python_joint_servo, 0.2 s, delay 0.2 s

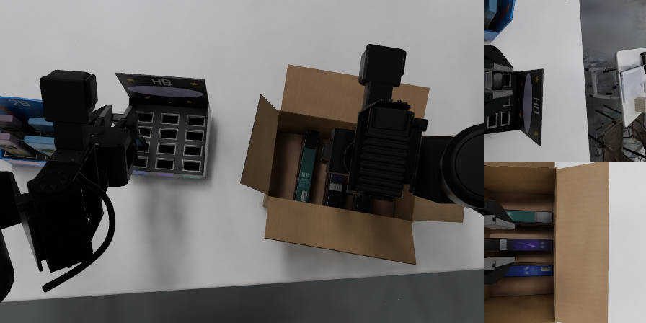R joints -73 -37 88 -88 -144 24 -70, 492 -128 133, 20 -4 -98, -17 -99 0, 35. L joints -48 54 -61 -111 97 29 55, 536 192 190, 71 -6 -70, -8 -100 0, 22. Camera 326 28 803, 24 -1 -97, 0 -100 0
right.servo_j([-1.267, -0.654, 1.541, -1.542, -2.519, 0.413, -1.220])
right.gripper.move(0.035)
left.servo_j([-0.846, 0.946, -1.062, -1.938, 1.700, 0.503, 0.962])
left.gripper.move(0.022)

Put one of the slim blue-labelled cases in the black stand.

right.servo_j([-1.256, -0.648, 1.547, -1.526, -2.515, 0.409, -1.211])
right.gripper.move(0.034)
left.servo_j([-0.838, 0.938, -1.070, -1.921, 1.686, 0.498, 0.950])
left.gripper.move(0.010)
